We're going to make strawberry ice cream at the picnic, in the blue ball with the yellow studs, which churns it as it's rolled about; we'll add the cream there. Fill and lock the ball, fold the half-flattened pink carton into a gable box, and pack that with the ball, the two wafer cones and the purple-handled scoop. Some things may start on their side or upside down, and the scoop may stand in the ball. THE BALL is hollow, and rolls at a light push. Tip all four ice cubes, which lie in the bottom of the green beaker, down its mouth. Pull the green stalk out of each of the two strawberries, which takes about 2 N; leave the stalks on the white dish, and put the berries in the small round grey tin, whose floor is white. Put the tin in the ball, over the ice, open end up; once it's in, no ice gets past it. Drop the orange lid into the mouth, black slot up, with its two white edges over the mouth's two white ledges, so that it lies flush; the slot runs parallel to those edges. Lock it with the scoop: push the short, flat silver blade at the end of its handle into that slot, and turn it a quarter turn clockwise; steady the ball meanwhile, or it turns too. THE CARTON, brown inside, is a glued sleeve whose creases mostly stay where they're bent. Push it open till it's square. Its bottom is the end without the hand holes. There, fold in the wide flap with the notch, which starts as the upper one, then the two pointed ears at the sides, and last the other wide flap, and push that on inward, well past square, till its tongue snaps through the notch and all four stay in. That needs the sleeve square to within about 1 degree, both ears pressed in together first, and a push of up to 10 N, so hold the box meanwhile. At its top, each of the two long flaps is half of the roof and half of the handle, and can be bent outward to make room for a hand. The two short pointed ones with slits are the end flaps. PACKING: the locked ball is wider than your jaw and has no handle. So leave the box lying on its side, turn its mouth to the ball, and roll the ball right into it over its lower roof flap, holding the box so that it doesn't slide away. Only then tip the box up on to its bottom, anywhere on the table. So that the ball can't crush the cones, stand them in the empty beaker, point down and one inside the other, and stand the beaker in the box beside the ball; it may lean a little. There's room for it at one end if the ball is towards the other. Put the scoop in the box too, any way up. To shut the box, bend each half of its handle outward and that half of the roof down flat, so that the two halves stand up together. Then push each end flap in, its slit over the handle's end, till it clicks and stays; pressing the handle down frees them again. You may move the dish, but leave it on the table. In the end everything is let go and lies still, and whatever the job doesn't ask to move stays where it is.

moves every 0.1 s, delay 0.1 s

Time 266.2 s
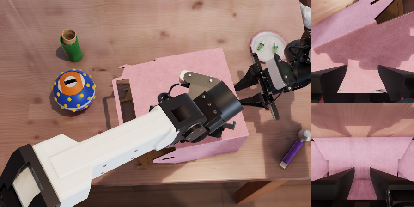C567 R545704335411542484517499402029 L520690319510588547403498524059

R504461513500510492500 L490488490508503495480
R502464513499511492500 L489489490513503493483
R502472512499510493500 L490489492515503492490
R491481509499511492500 L489489490517503490482
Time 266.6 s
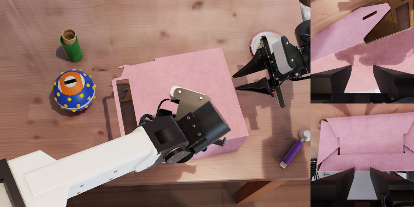C567 R545690339412547494507500400029 L516690312515583553405498530040

R480488506499513491500 L486489487520504489483
R479501504499511491500 L483487483522504488478
R486512505499510492500 L482487482522504488487
R499520505499508492500 L480487480521504488489
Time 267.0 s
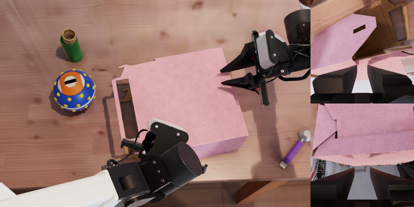C567 R536684339414551501498499400029 L509690305524570567406498535019

R506519506500505493500 L480486479521504488494
R509513507501504495500 L488486488515502490500
R509509507501503495500 L492497492514502490495
R509509506501503495500 L492510491515503490500
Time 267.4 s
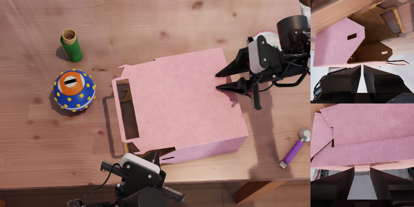C567 R534689338416554504494497400029 L501689296534549580409497541002

R509509505501503494500 L495515501513503491500
R509509505501503494500 L502510514510501490500
R510509505500503494500 L506494521506501491500
R510509505500502494500 L507482520503501493500
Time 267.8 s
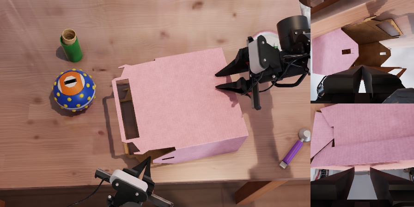C567 R534689338416554504493497400029 L497698297538536585410495543000

R510509505500502494500 L507472514501501495500
R509509505500502494500 L506471506500501497500
R509509505500503495500 L508471504
R509509504501503495500 L511473504
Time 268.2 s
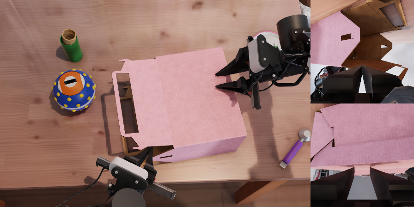C567 R534689339416554504493497400029 L499690301540533586410497543000

R509509504501502495500 L516475504
R510509505500502494500 L519476504501501497500
R510509504500502494500 L522480505501500497500
R510509504500503494500 L525484506500500497500
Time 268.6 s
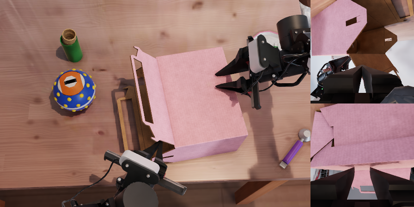C567 R534689339416554504493497400029 L505684302540534585410496544000

R509509504500503494500 L516488505500500496500
R509509504501502494500 L507491502500500496500
R509494505501503496500 L489492500500502496514
R509479505502503497500 L475492500500504496506
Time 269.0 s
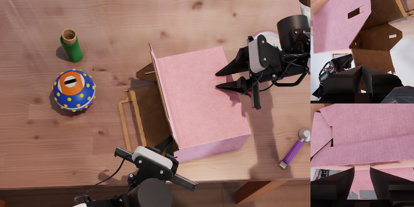C567 R534689339416555504493497400029 L508682303540534585410496544001

R508469505503503498500 L469492500500504497500
R503468502502508498500 L471493508500509498504
R498471498500512497500 L472494516499513499508
R496472498499514495500 L474493518499516500506
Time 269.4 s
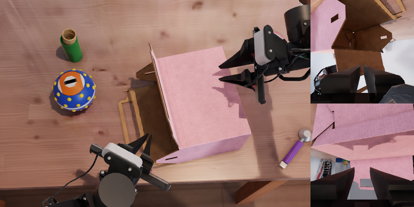C567 R534678338417555508489498401029 L496682305545535582413497549008

R496473500499516495500 L476493516499517500510
R497473500499518495500 L475494516500518500510
R496473500500518495500 L476494515500518500506
R496473501500518495505 L476493514501519500510
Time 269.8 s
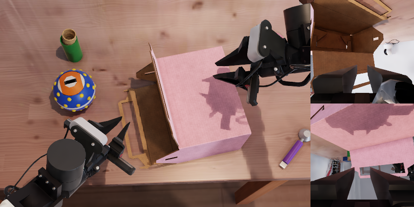C567 R530666334421558519474496403029 L483682312557538573422498562020

R497474502499518495500 L475492515501519500509
R498474503500518495500 L475491515502518499506
R498479502500518495500 L475491514502518499507
R497485501500519495500 L473491515502518500507
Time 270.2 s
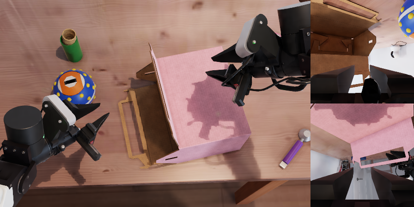C567 R525657331427562530459496409034 L472683319568541560434499575030

R497488502500519495500 L473491515502517500500
R498491503501519496500 L472492514502516500500
R498494504502519496500 L471492514502515499500
R498496504502520497500 L471493514503514499500
